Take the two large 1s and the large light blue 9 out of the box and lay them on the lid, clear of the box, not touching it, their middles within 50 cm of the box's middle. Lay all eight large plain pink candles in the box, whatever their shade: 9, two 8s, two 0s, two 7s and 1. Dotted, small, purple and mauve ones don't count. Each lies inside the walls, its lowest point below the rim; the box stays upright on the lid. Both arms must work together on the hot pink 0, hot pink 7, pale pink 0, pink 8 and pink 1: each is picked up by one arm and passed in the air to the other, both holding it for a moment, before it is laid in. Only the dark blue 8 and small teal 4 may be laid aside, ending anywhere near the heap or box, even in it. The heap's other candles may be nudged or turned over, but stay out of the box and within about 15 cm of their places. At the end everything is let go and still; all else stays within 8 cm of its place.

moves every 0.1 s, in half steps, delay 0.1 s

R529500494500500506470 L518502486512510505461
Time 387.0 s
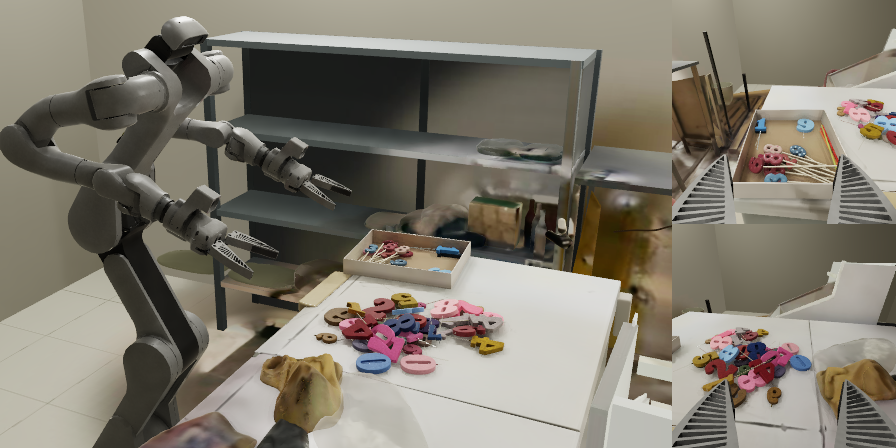C521 R463668630587537467466496406119e319618704 L506671753586539467464499407119e357614811

R559498489502498510470 L538502473523518510461
R551488492500498506487 L534490474516514504479
R555486491499498504500 L538486473517516502500
R566494487499498510500 L543500471524520509500
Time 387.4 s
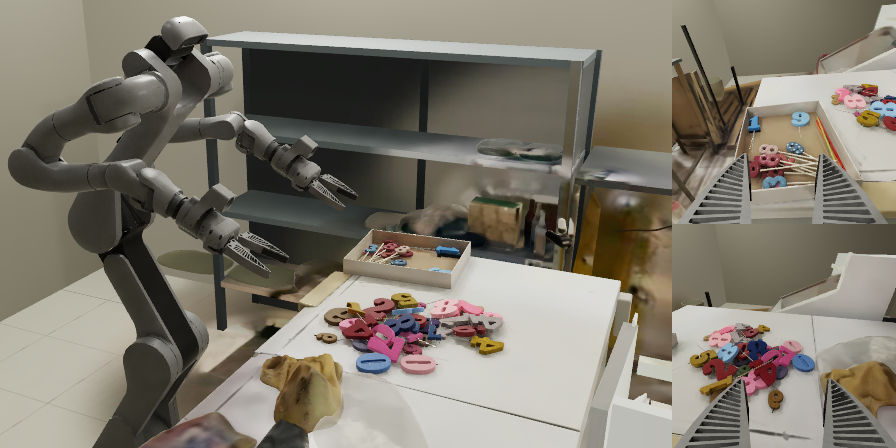C521 R470669628585543468467495406088e326631698 L511672749580548464456507411078e367626816

R553486492 L539486476517516502500
R555480491500498506500 L544482475517516502500
R560492490503498511500 L544496470524520509500
R573484488502496513500 L558488463524528500500
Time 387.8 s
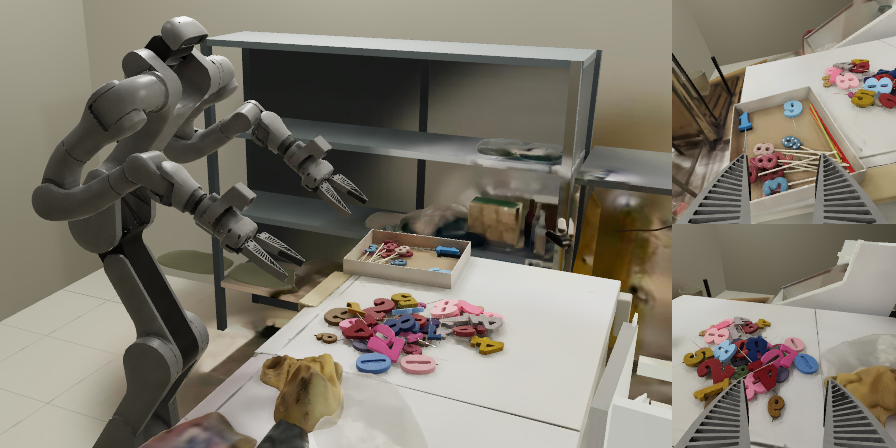C521 R480670626581550469468493405088e341649689 L517674744572559463445516418079e390641821

R551480495500496506500 L544482478515518498500
R523488499 L520492493510502504500e625422585
R530500500500496500500 L525498488520506510500e691388588
R528504502502496507500e526510359 L522498496520504510500e678386581
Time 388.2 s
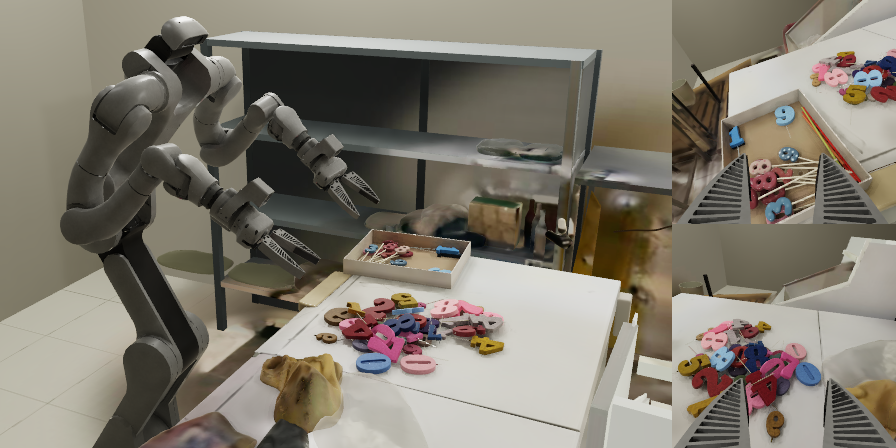C521 R488668624581551470470492405088e358660678 L523673739568561459436522426079e415642828

R516498501503500511500e537504317 L522492509520502508500e652386571
R518494481501502520500e580496280 L538486505529510510500e695368551
R531492475503500527500e540422176 L557486498537518513500e729328531
R542490466501498534500e524214020 L576484491543522512500e747286506
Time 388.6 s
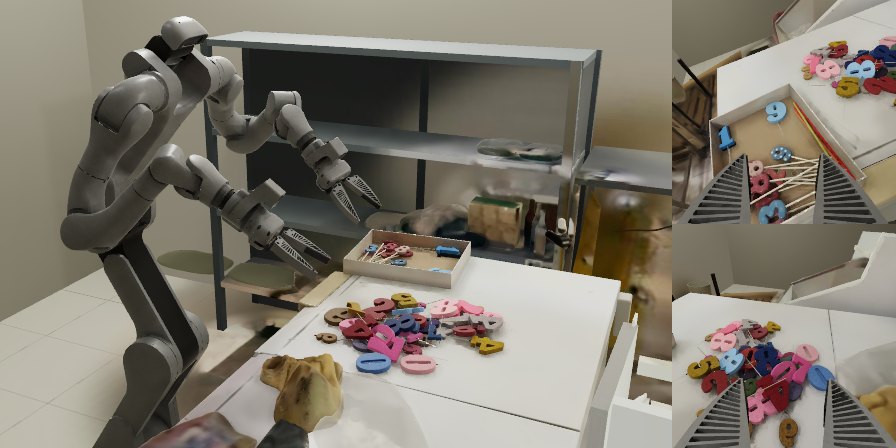C521 R494669629581553475474494404088e362660663 L523675734562567459430523432079e434631835

R547488448503500541500e556164033 L598478497547522511500e737276475
R535506423504508555500e598154088 L625470511540508507491e694326445
R522528396504516566500e637158164 L629470501529500510491e661392422
R497530343497532562500e617202254 L608462504517494505495e608422441
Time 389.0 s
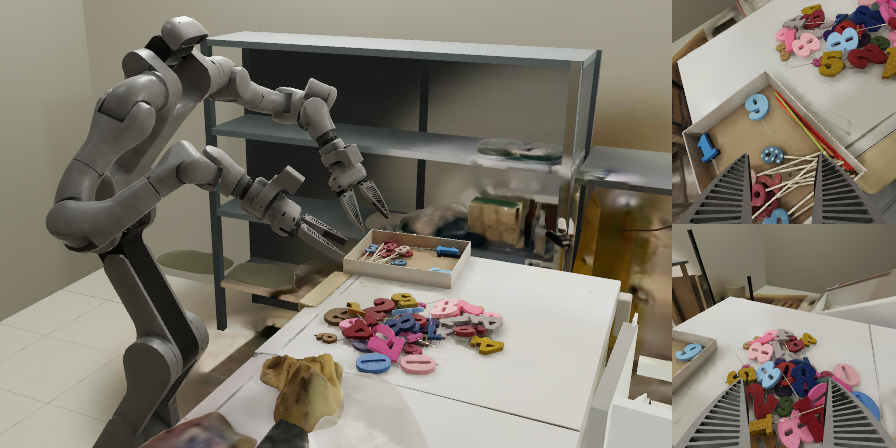C521 R506665645583555493494497400088e367646626 L529680728548581466419526447072e467608832

R484512298488544549500e575258338 L579456502510496498500e565436465
R486484305484542529500e533332411 L554454500502498491500
R520456377486520512500e541406459 L542488481499490504500
R533482470499500516500 L551516468496480516500
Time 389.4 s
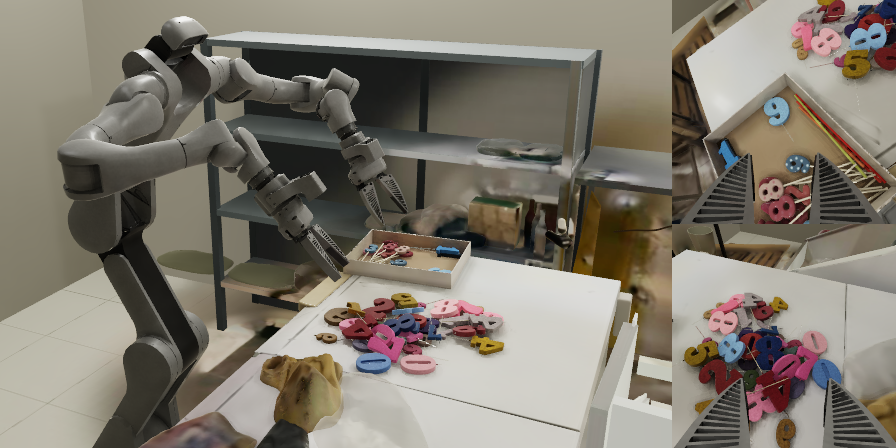C521 R504671624564575481481492402088e381614599 L541676729547584473420527447069e479599825

R542466481500498508500 L549500467495486512500e546484458
R554452479500496508500e574450484 L547500464493484510500e542474460
R557454482500494511500 L566500463492476512500
R552454488499494507500 L552498467493480510500
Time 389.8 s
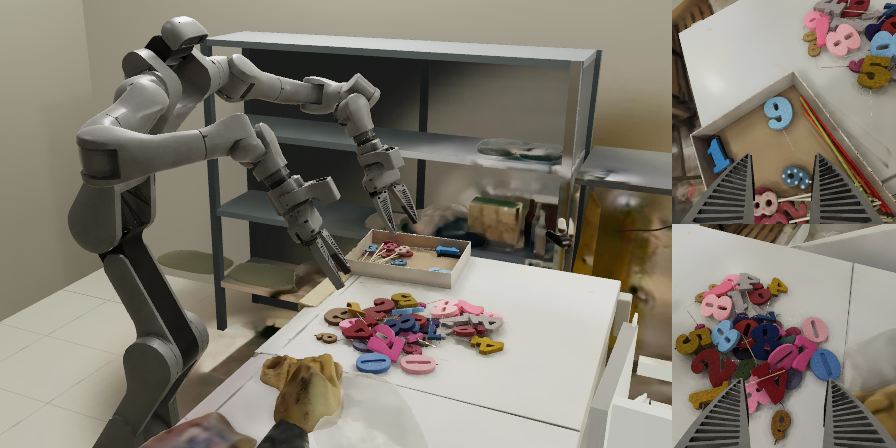C521 R507673622553583484484492402088e392607596 L549681723540588477425518436069e488598816

R550456489500494506500 L545506463493480513500
R541476494503494514500 L549516458494476516500e542474436
R530490497503496514500e562466503 L545510465495480512500e534464448
R538480497502494513500 L552498464495480509500
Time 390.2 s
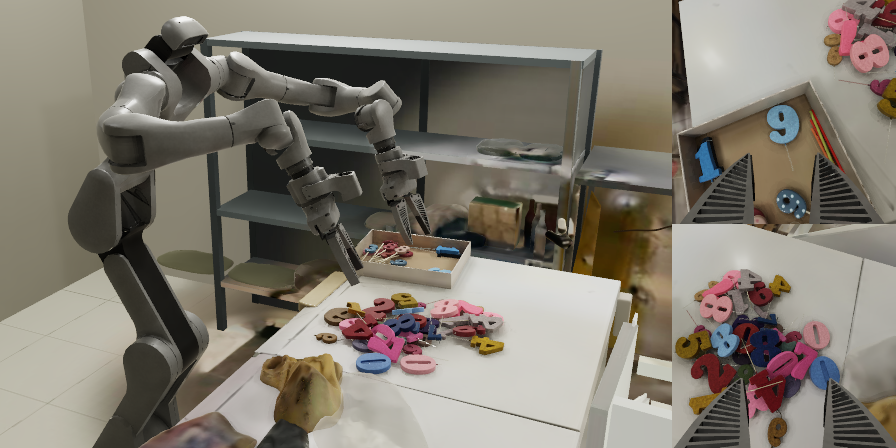C521 R513670620545588487488492401088e405601596 L558686718534592480434508425069e496597805

R541482497504492517500 L552516461493478513500
R530492500502494513500 L533516470496484510500
R524496503502494513500e556462516 L522522479497490506500e515478465
R523500502504494517500e562454521 L519530482499494504500e513476468
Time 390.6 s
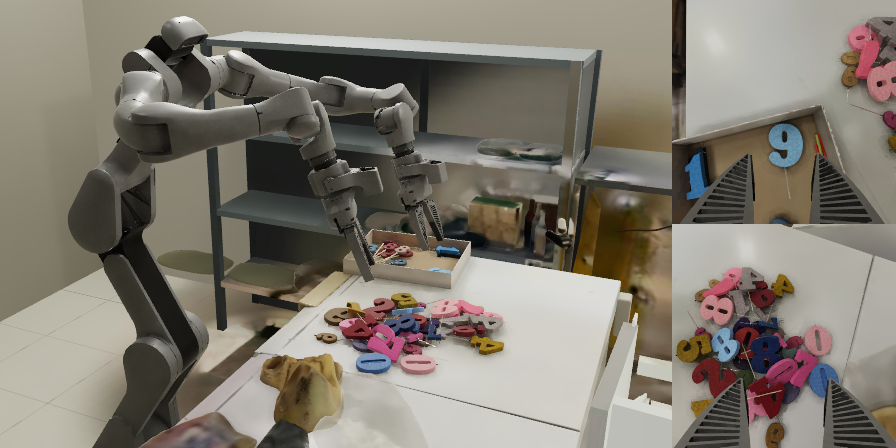C521 R519669619536593491492493401088e419596599 L565690712529594481443502418069e500594795

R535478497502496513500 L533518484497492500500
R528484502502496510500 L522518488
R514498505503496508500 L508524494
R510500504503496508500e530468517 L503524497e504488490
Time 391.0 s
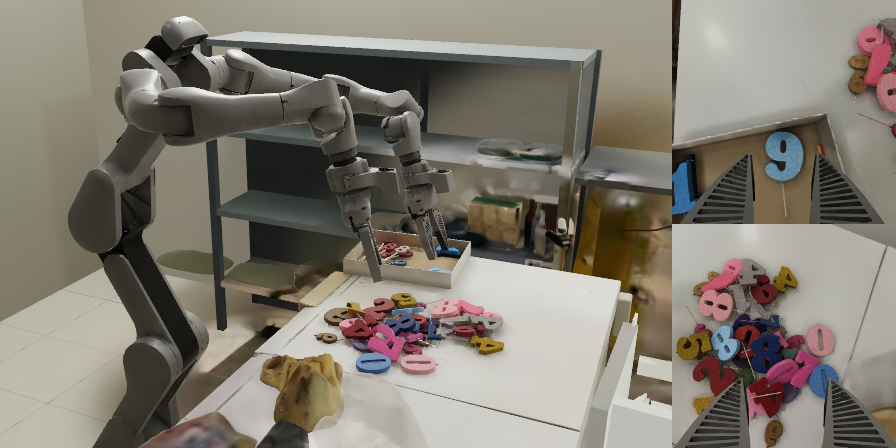C521 R524667618528596493495494400088e429590603 L569694710529594481446500416069e502592790

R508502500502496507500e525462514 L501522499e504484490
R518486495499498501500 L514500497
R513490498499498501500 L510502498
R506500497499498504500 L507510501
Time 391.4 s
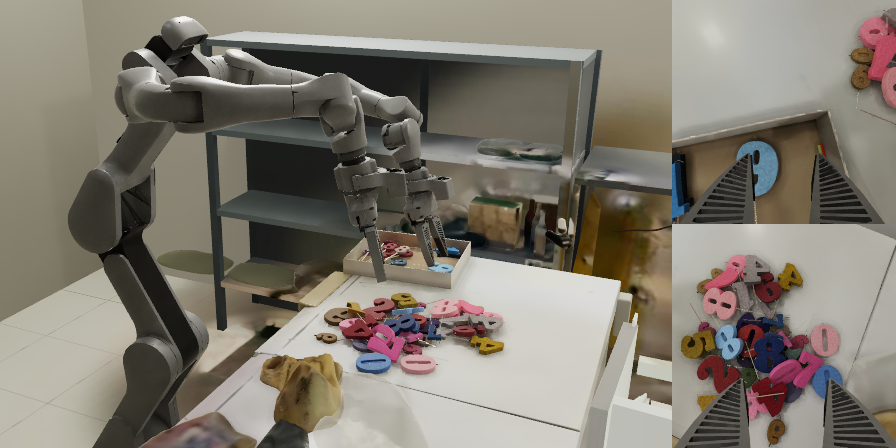C521 R525668619524597496497496400088e434585606 L569698709528594481446500416069e503591789

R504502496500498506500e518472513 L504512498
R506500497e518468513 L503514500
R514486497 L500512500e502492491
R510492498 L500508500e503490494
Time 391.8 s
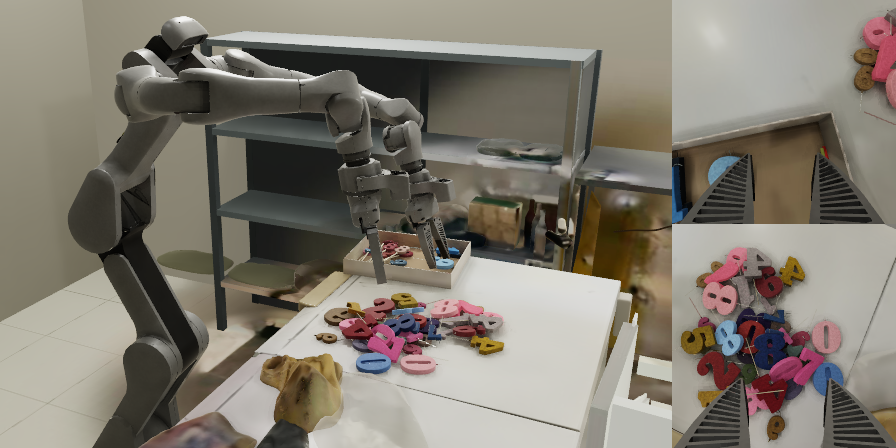C521 R525668619521598497499497400089e436582608 L569700710529594482446500416069e503592788

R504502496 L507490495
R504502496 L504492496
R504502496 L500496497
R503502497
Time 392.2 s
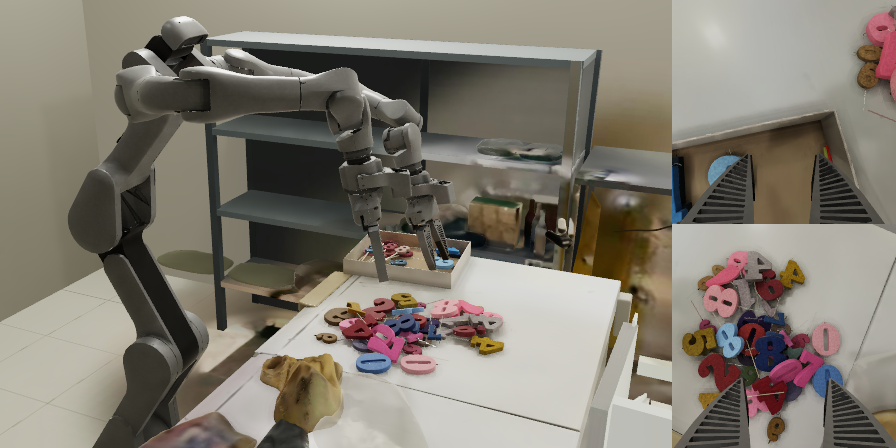C521 R526667619521598496499497400089e437581608 L570701710529594482446500416069e503591787

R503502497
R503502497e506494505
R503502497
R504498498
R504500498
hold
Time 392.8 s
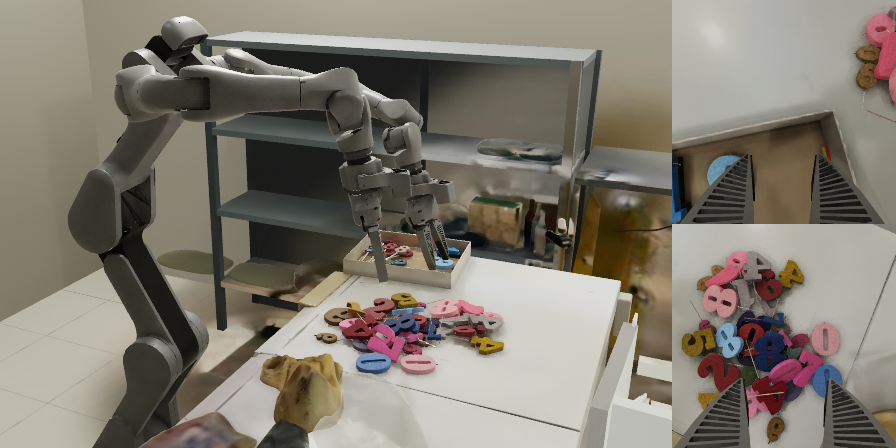C521 R526667619521598496498497400089e437581608 L569700709529594482446500416069e503590788

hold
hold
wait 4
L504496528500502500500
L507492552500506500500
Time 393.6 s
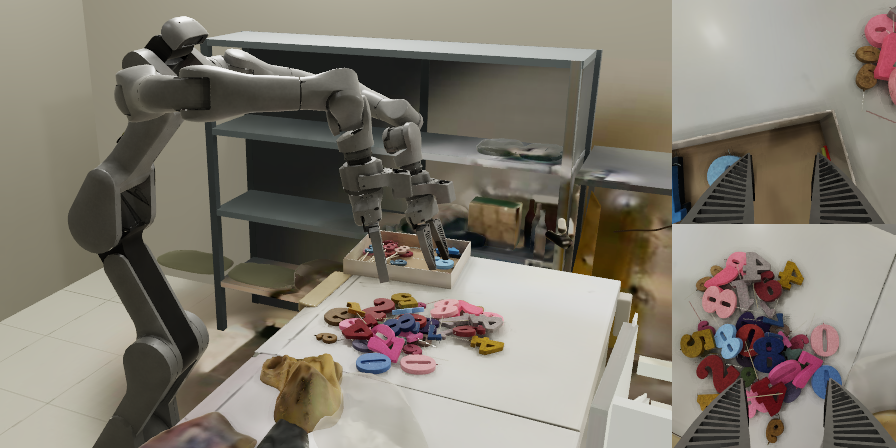C521 R526668619522598496498496400089e437581608 L569700710529594481446499416069e503590788

L508494548
L508498542503504500500
L508500542
L508500545501504499500
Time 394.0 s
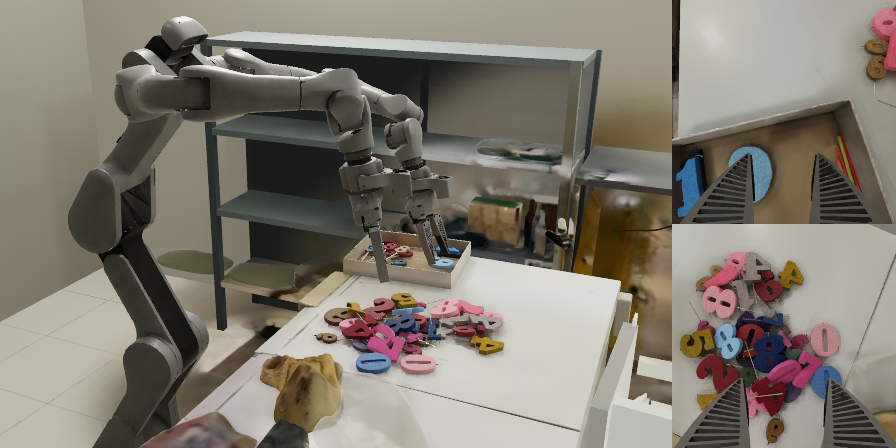C521 R526668619522598496498496400089e437581608 L570699718528594480444499417069e501589794

L504500531
L503504527501504501500
L501506525
L505506527
